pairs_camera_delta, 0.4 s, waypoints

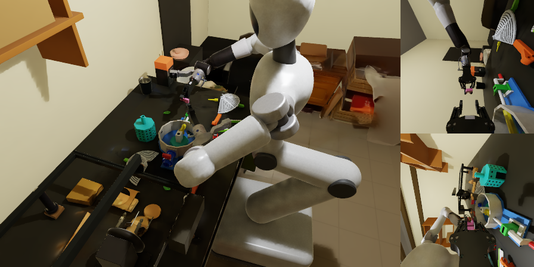R -93 -184 1348, -43 74 -53, -3 57 82, 19. L -57 -119 1291, -34 -71 62, 3 65 76, 39. Camera 976, 0 -72 -69

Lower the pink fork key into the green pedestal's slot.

R: position x=-2 y=+11 z=-13 rotation rx=-4.1 ry=+0.9 rz=+0.9 grip=-19 | L: position x=+2 y=-6 z=+7 rotation rx=+2.0 ry=-1.4 rz=+3.5 grip=+1
